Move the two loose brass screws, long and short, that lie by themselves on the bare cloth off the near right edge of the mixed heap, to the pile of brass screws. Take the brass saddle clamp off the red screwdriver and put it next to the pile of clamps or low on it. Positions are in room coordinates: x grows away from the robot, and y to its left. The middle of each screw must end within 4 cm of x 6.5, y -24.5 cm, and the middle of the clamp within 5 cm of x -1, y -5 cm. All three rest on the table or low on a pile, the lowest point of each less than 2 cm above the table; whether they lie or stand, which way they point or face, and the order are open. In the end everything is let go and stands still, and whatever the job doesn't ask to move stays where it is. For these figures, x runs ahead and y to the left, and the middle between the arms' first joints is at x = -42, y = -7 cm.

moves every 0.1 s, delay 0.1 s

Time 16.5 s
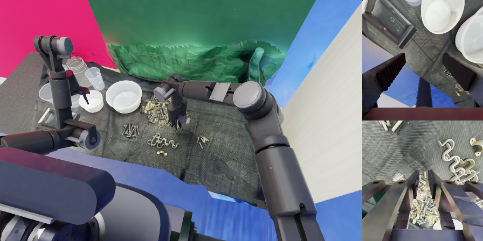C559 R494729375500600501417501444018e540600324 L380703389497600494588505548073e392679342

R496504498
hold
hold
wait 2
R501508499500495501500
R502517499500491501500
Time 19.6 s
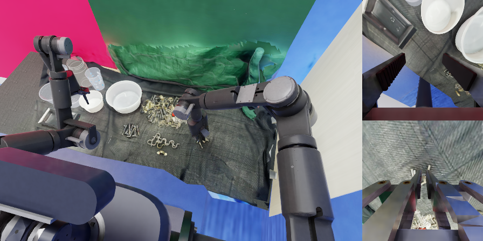C559 R527731356520598495424513436009e557595323 L380703389497600494588505548073e392679342

R515519493
R505517497
R501511498
R500505500499500500514
R500502499499500500510
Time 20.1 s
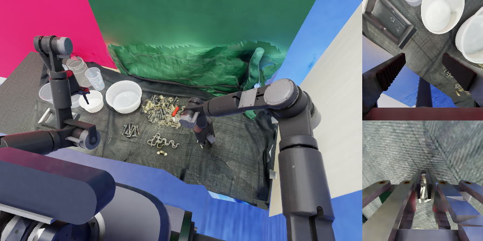C559 R533737353524597494425515436009e558597323 L380703389497600494588505548073e392679342

R500501500500500500509
hold
hold
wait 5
R498491501
R496484501
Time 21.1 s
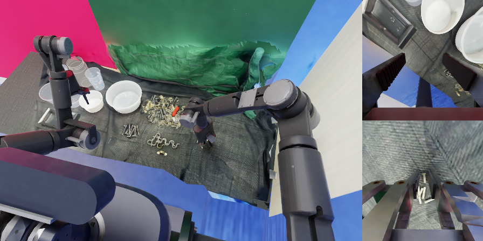C559 R533737353524597493424515436018e558597323 L380703389497600494588505548073e392679342

R495481503501500500515
R495482502500500500515
R496483502500500500526
R496486502500500500517
R497487502500500500526
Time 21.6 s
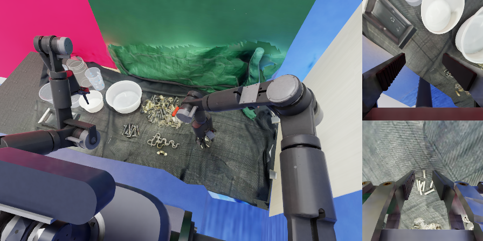C559 R531728354524597493424515436046e558592322 L380703389497600494588505548073e392679342

R496487502501500500517
R496486502501500500523
R496486501500500500514e504496499
R498492501500500500509e505500500
R499498500
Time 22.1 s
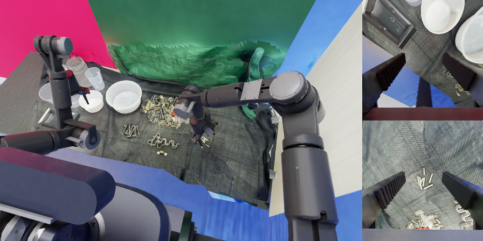C559 R529722355524597494424515436073e558589321 L380703389497600494588505548073e392679342

hold
hold
hold
hold
hold
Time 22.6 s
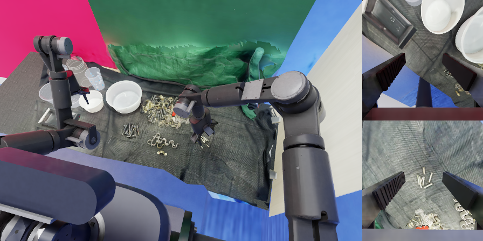C559 R529722355524597494424515436073e559589321 L380703389497600494588505548073e392679342

hold
hold
hold
hold
hold
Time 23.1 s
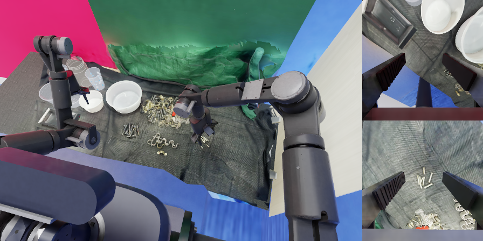C559 R529722355524597494424515436073e559589321 L380703389497600494588505548073e392679342

hold
hold
hold
hold
hold
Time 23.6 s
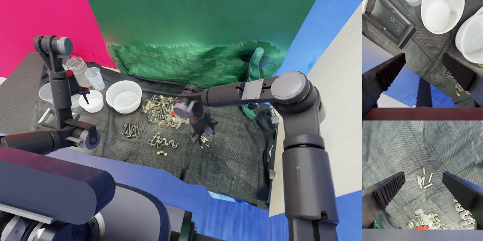C559 R529722355524597494424515436073e559589321 L380703389497600494588505548073e392679342

done
